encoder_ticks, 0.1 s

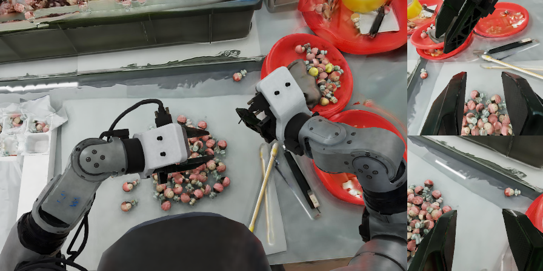R joints -35 -43 -11 -33 81 81 -18, 306 -121 130, 69 42 -60, 48 -87 -6, 40. L joints -49 42 -22 -33 -32 51 -49, 240 -30 156, 8 -90 -43, -99 -1 -17, 31. Camera 98 -4 675, 29 -5 -95, -17 -99 0
1645,1560,1921,1678,2970,2974,1839,40,1485,2529,1795,1671,1683,2627,1495,31

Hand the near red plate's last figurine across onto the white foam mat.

1611,1621,1942,1747,3142,2977,1565,40,1522,2560,1822,1667,1675,2606,1473,32
